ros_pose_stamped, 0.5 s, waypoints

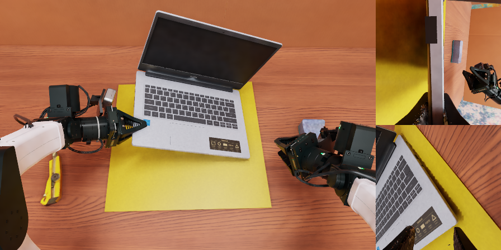R 337 -224 97, 59 46 -66, -55 -38 -75, 31. L 386 128 118, 28 -89 -37, 5 -37 93, 12. Camera 52 1 753, 47 1 -88, 1 -100 -1
right_pose: {position: {x: 0.3365, y: -0.2241, z: 0.0972}, orientation: {x: -0.812, y: 0.416, z: -0.175, w: 0.371}}
right_gripper: {position: 0.0307}
left_pose: {position: {x: 0.3857, y: 0.1279, z: 0.1176}, orientation: {x: 0.821, y: 0.099, z: 0.103, w: 0.553}}
left_gripper: {position: 0.0124}

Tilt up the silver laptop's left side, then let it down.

right_pose: {position: {x: 0.3374, y: -0.2241, z: 0.1011}, orientation: {x: -0.810, y: 0.415, z: -0.182, w: 0.373}}
right_gripper: {position: 0.0306}
left_pose: {position: {x: 0.3867, y: 0.1280, z: 0.1204}, orientation: {x: 0.818, y: 0.093, z: 0.104, w: 0.557}}
left_gripper: {position: 0.0001}
